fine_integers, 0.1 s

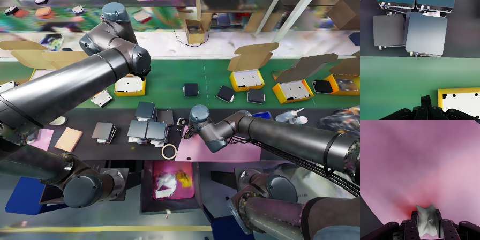R 284 -75 17, 1 0 -100, -64 77 -1, 28. L 556 217 216, 0 0 -100, 0 100 0, 0. Camera 82 4 753, 37 0 -93, 0 -100 0
28444,-7494,1654,-10707,29487,-75,2755,55566,21733,21633,43,-31409,25,0

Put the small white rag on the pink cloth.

28440,-7495,1651,-10703,29494,-72,4578,55687,21454,21441,43,-31390,57,3
